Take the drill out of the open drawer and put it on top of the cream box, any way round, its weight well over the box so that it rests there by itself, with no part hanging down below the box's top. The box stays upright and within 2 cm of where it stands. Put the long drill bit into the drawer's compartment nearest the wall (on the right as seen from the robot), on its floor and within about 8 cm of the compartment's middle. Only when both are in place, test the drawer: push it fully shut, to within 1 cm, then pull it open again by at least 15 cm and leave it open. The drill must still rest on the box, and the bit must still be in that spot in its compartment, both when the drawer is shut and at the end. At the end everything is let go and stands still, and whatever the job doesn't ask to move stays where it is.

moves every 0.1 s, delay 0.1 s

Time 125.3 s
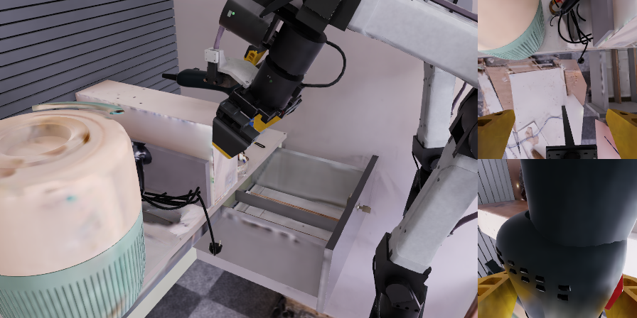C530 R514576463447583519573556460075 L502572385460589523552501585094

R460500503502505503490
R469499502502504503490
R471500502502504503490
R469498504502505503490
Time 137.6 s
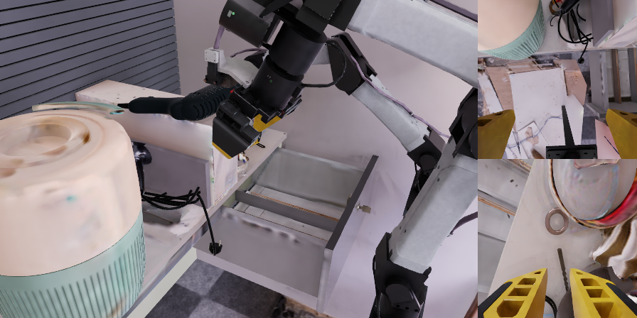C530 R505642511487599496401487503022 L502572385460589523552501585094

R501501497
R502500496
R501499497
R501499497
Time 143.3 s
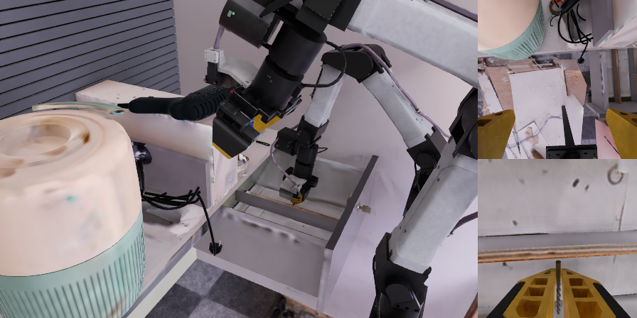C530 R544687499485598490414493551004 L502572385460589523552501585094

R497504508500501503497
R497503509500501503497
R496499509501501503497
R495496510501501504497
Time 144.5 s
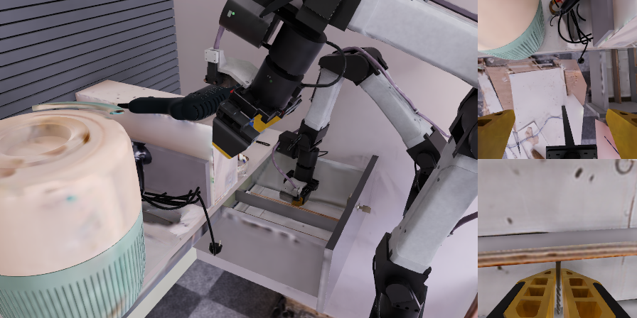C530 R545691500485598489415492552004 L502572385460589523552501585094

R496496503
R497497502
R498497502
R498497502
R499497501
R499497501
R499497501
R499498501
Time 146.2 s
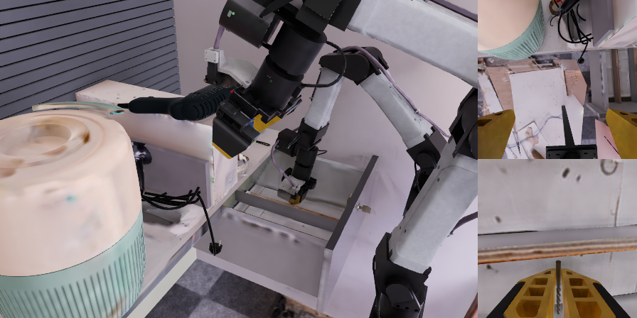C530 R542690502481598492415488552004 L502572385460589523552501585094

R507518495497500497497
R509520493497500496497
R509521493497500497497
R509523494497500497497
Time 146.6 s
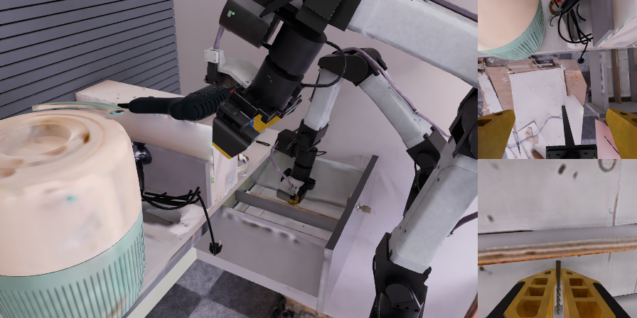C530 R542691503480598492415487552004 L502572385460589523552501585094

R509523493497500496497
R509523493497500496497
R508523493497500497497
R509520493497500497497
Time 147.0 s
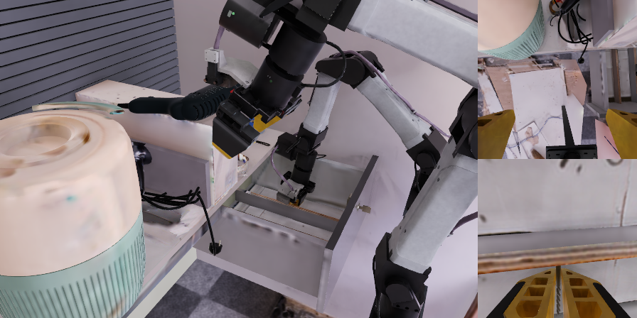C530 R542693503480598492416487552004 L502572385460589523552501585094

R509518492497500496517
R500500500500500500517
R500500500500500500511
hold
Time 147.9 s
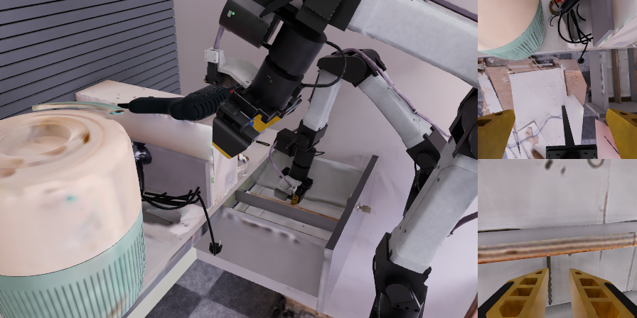C530 R540689505477597495416483552020 L502572385460589523552501585094

R508443490498518497500
R511445487498523496500
R516452483497527494500
R517458480497529494500
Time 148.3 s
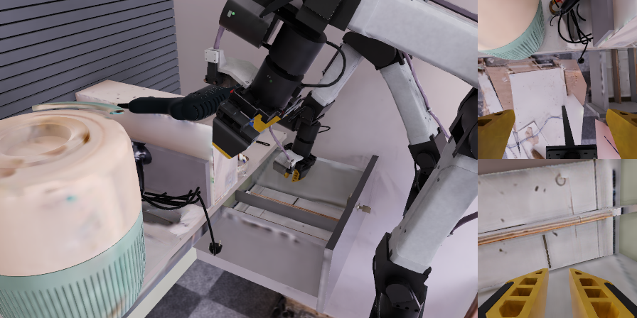C530 R540666505475597497426483565020 L502572385460589523552501585094

R518462479497530494500
R519463479496531493500
R520466478496531494500
R521468477497531494500
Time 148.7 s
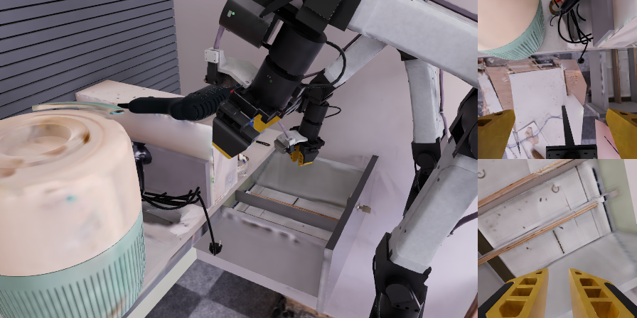C530 R544649499477597500446487583020 L502572385460589523552501585094

R524473474496531495500
R527477472496531495500
R530484470495531496500
R531488468495530496500
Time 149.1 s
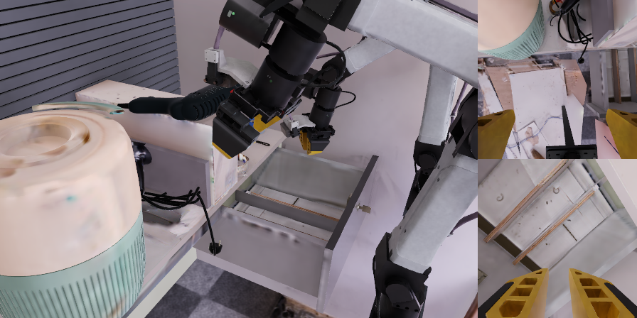C530 R549638493478598503468490594020 L502572385460589523552501585094

R525496475496523496500
R526501474496522496505
R530504470496522496505
R531504471496521496500
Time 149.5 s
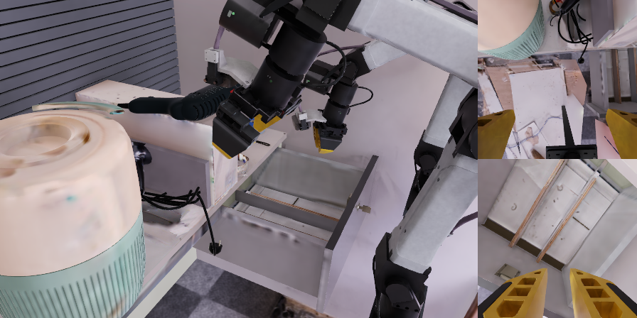C530 R557631483477597504493495600023 L502572385460589523552501585094

R531504471497521497500
R532507470497522497500
R533508470497521496500
R534511470497523497500
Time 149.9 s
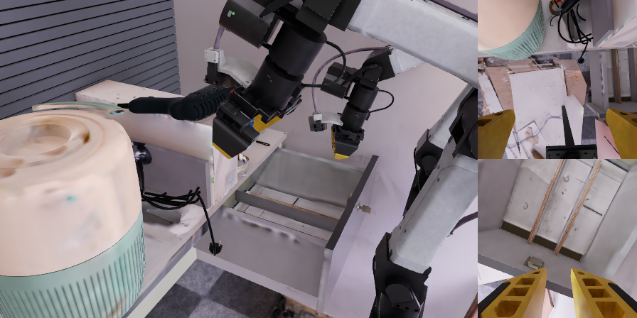C530 R565629472475597504510499599024 L502572385460589523552501585094

R534513471498524497500
R533514474498523497500
R528521481499522496500
R524526487500520495500
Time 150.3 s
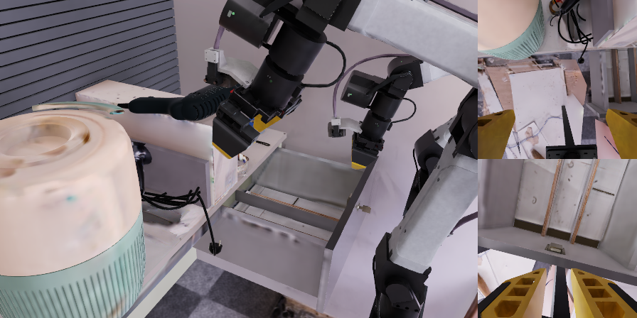C530 R574630462472596505527503596024 L502572385460589523552501585094

R523529491501518494500
R518525495502515496500
R515521498503513497500
R512516501503510496500
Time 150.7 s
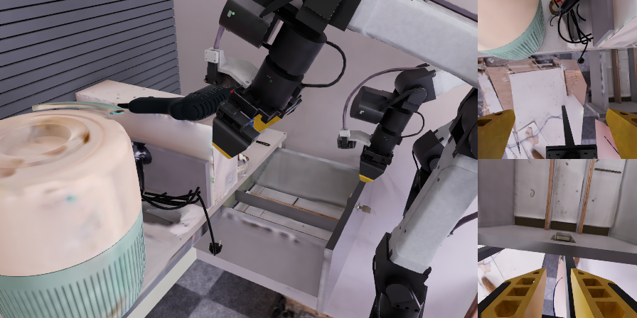C530 R579637457474596506539505592024 L502572385460589523552501585094

R511515502503508496500
R509514502503507496500
R511516502504506496500
R511516502504506496500
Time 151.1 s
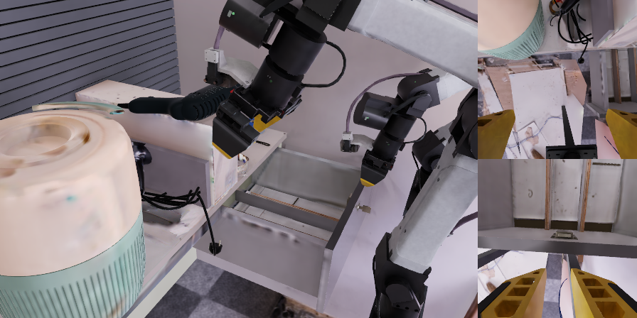C530 R580639456473596507544506589024 L502572385460589523552501585094

R511516502504505496500
R510514502504505496500
R509512504504504495500
R508510505504504496500
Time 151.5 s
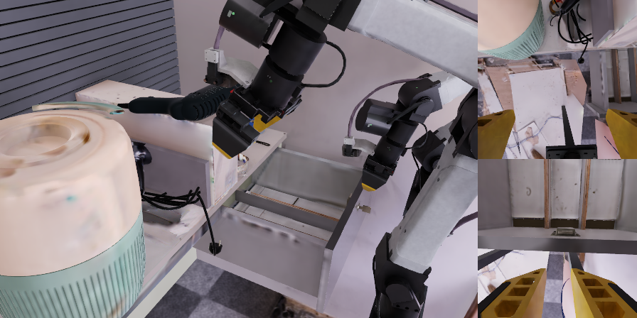C530 R581641455473596508547506588024 L502572385460589523552501585094

R508509505504503496500
R509509505504502495500
R508508505504501495500
R508508505504501495500
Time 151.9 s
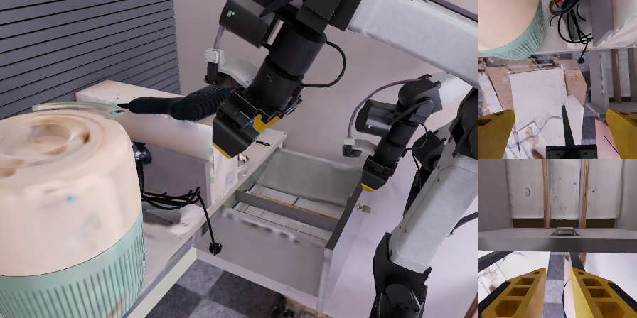C530 R581642455473596509548506587024 L502572385460589523552501585094

R507507504503501496500
R505504503502501497500
R502502502
hold
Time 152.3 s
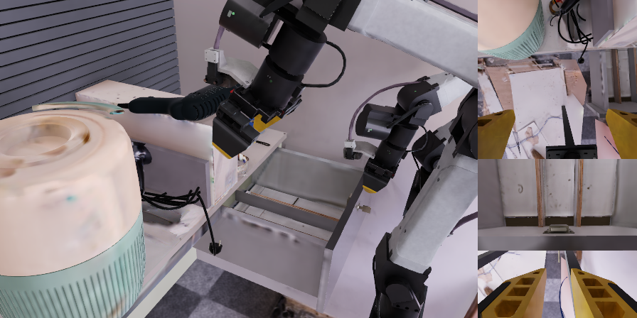C530 R583643456477597511549502587024 L502572385460589523552501585094

hold
hold
hold
R500509499
R501517498
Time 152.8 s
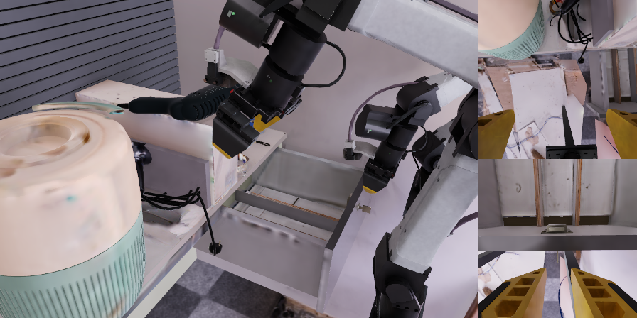C530 R583644456477597512550501587024 L502572385460589523552501585094

R504525498
R505528498
R505528498
R506527499
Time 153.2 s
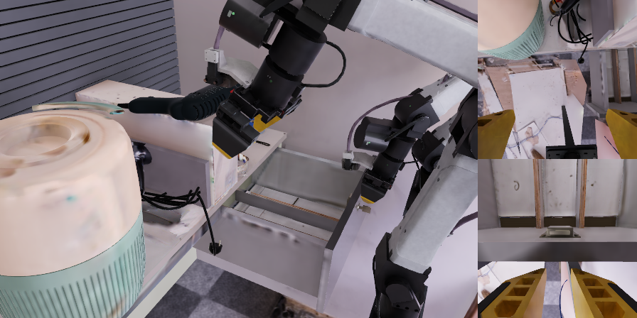C530 R583652455476596511549502587024 L502572385460589523552501585094

R505520500
R504515500
R501511500
R500509501
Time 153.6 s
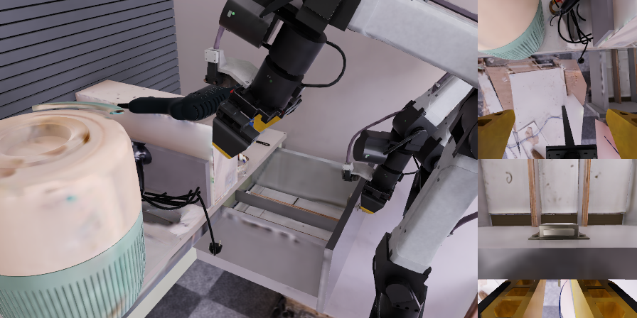C530 R584659455477597512549501587024 L502572385460589523552501585094

R501506501500500500488
R500503501500500500488
R500501501500500500494
hold
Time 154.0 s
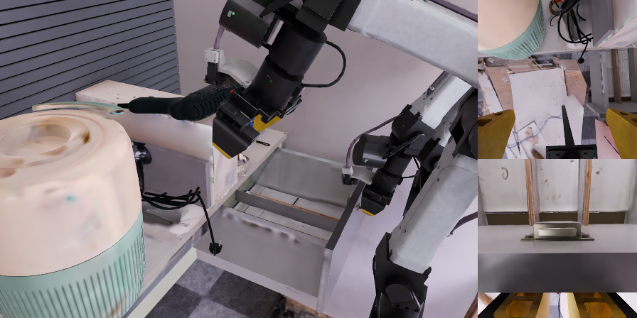C530 R584661455478597512549501587013 L502572385460589523552501585094

hold
hold
R499499500500500500488
R499499500500500500488
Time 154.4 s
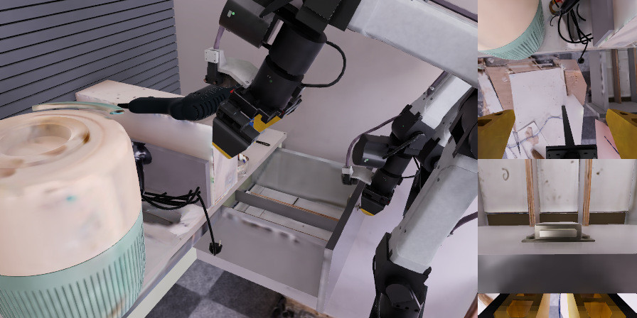C530 R584661455478597512549501587009 L502572385460589523552501585094

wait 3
R495498501
R492498503501500501497
R486496506
R480494510501500503497
R473494513502499504497
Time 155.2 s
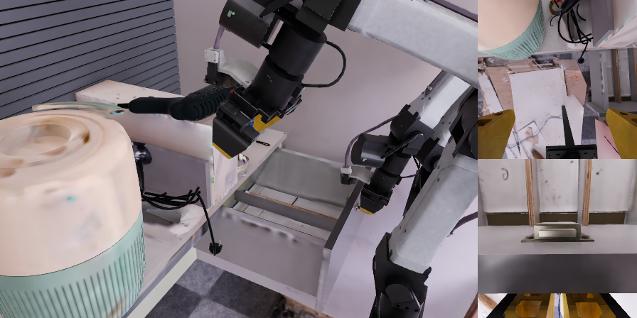C530 R583661456478597512549501587004 L502572385460589523552501585094

R468493516503499506497
R462493520505500508497
R457493522506500509497
R453494525506500510497
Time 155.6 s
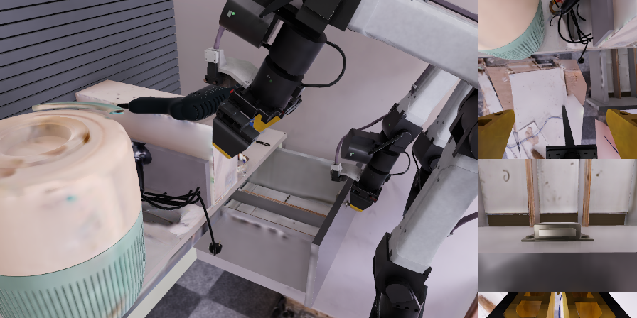C530 R576661459476596513549501587004 L502572385460589523552501585094

R450494526506499511497
R462494519505499508497
R464494518505499507497
R460494520505500508497
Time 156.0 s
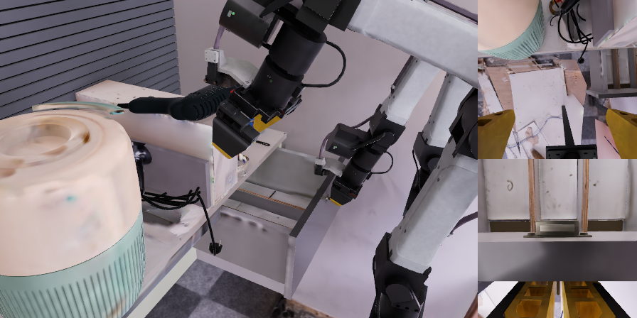C530 R565661466468593517549501587004 L502572385460589523552501585094

R464494518504500507497
R461495519505499507497
R458495521505499508497
R462495519504500508497
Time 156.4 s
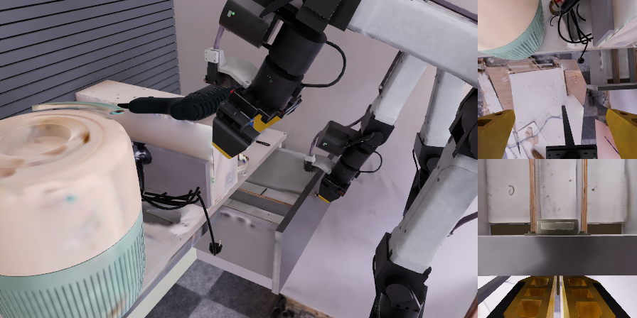C530 R557661470464591520549501587004 L502572385460589523552501585094

R460495519504499507497
R458495520504499507497
R462495518504500507497
R459495520504499507497
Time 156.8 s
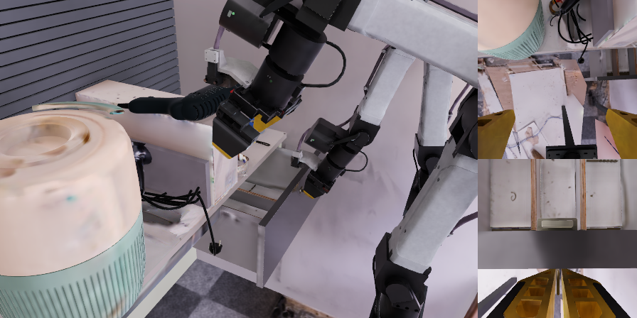C530 R549661475459589522549501587004 L502572385460589523552501585094

R457495521504499507497
R460495519503499506497
R458495520504499507497
R459496519504499507497
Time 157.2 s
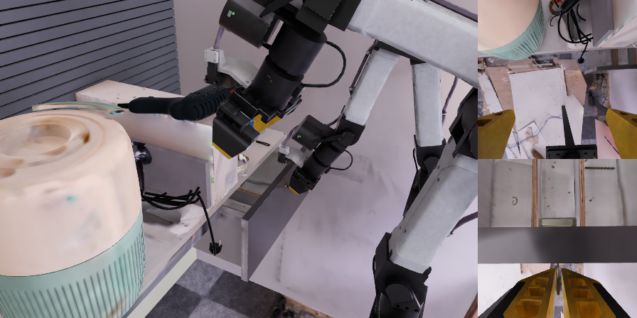C530 R538661480455586525549501587004 L502572385460589523552501585094

R465496516503499506497
R465496516503499505497
R467496515503499505497
R469496513502499505497
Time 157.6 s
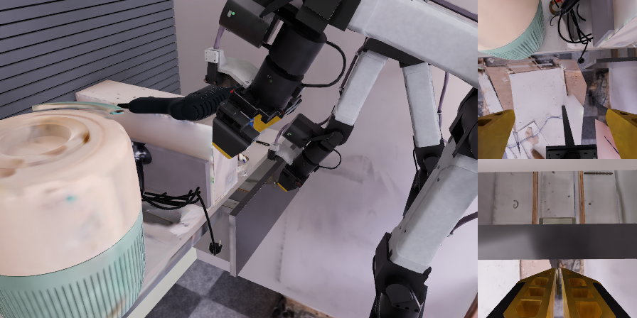C530 R531661485452583527549501587004 L502572385460589523552501585094

R471496512502499505497
R473496511502499504497
R473497511502499504497
R475497510502499504497
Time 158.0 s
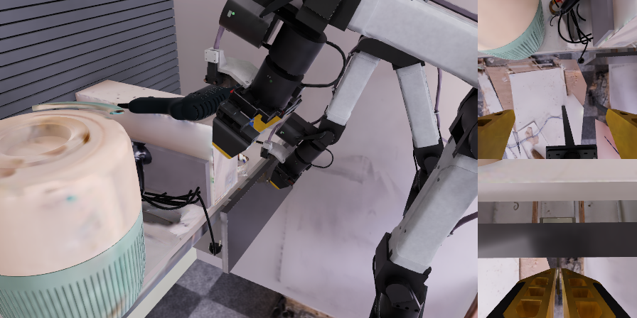C530 R526661487450582527549501587004 L502572385460589523552501585094

R478497509501499504497
R479497508501499503497
R478497508501499503497
R477497508501499503497
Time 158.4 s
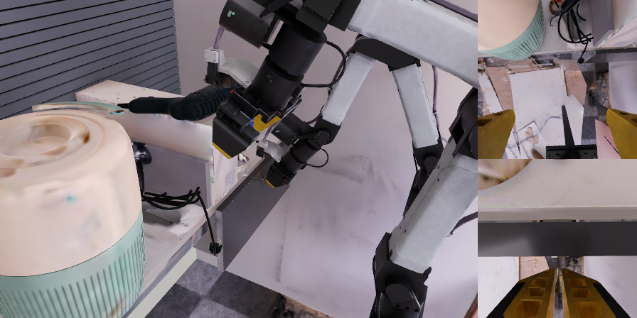C530 R523661489449582528549501587004 L502572385460589523552501585094

R480497507501499503497
R481497506501499503497
R481497506501499503497
R481497506501499503497
R481497506501499503497
R481497506501499503497
R481497506501499503497
R481497506501499503497
R481497506501499503497
R488499502501499503497
R495501498
R506503493500499502497
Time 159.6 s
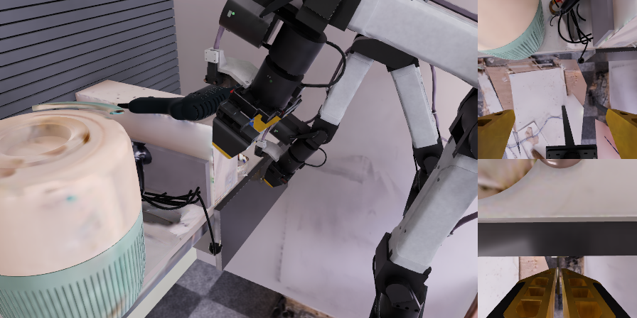C530 R522661489449581528549501587004 L502572385460589523552501585094

R518506488500500500497
R530506482
R542506476498500495497
R534505480497500495497
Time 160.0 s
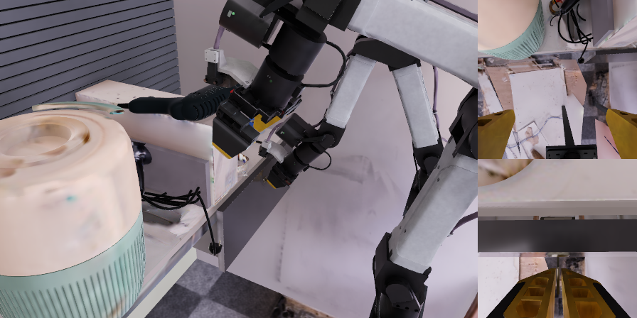C530 R525661488446579529549501587004 L502572385460589523552501585094

R535504479497500494497
R538504477497500494497
R533503480497500495497
R536502478497500495497
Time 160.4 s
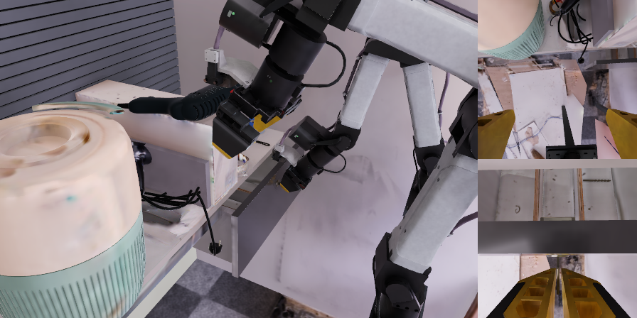C530 R534661483447580528549501587004 L502572385460589523552501585094

R539503477497500495497
R533503480497500495497
R534501479497500495497
R537502478497500495497
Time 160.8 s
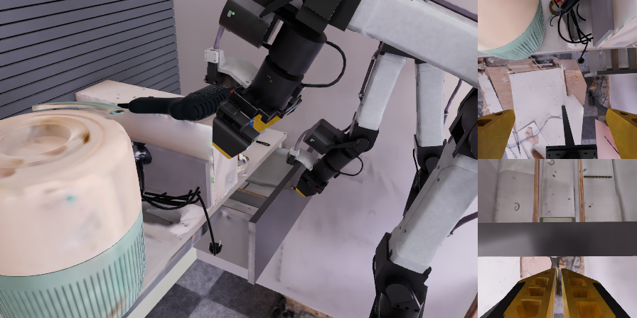C530 R544661477450582527549501587004 L502572385460589523552501585094

R531502481498500495497
R533501480497500495497
R534501480498500496497
R537501478498500496497
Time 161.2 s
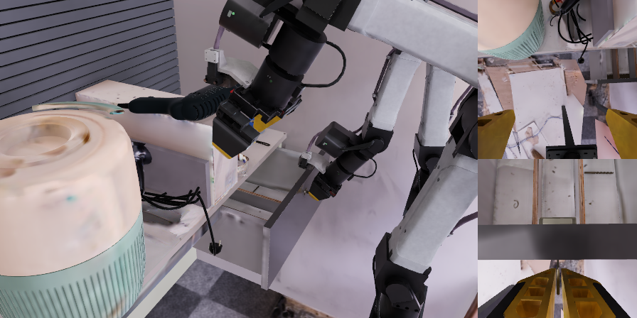C530 R553661472452584526549501587004 L502572385460589523552501585094

R534500480498500496497
R526500484498500497497
R520500487
R512500492
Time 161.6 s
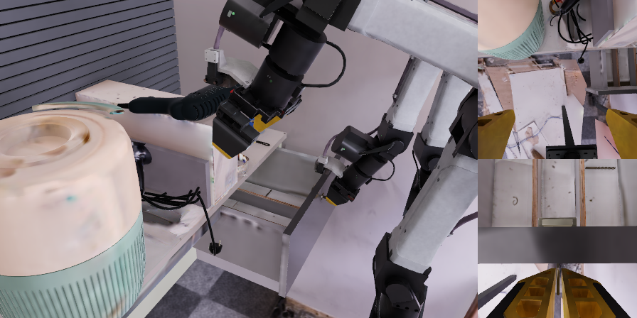C530 R563661467455586524549501587004 L502572385460589523552501585094

R507500495
R504500496499500499517
R504500497499500499517
R503500497499500499512
